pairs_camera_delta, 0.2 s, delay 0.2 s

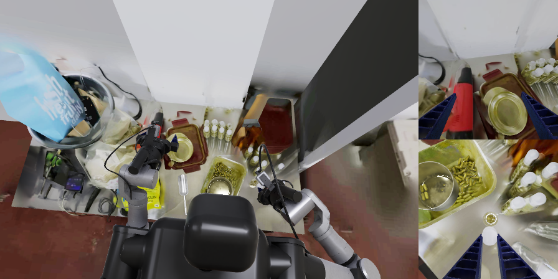R 223 202 1171, -33 -11 94, 76 -62 19, 23. L -194 -27 1145, 18 -58 80, 98 21 -6, 103. Camera 1293, 1 -31 -95

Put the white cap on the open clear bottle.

R: position x=-8 y=-8 z=+14 rotation rx=+14.3 ry=-8.1 rz=+2.4 grip=-23
